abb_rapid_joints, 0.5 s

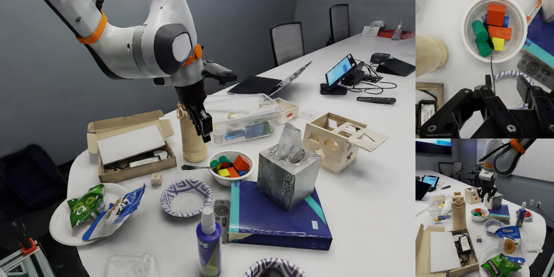R joints 8 3 5 -138 -12 151 -137, 524 108 199, 19 -6 -98, -35 -94 0, 40. Camera 128 -324 552, 58 61 -53, 71 -71 -4
MoveAbsJ [7.7,3.5,5.3,-138.0,-12.1,150.6,-137.4], vmax, fine, tool0;
g_MoveTo 40.3;

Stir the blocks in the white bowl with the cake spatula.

MoveAbsJ [7.5,3.3,4.9,-138.5,-12.6,151.5,-139.8], vmax, fine, tool0;
g_MoveTo 39.7;
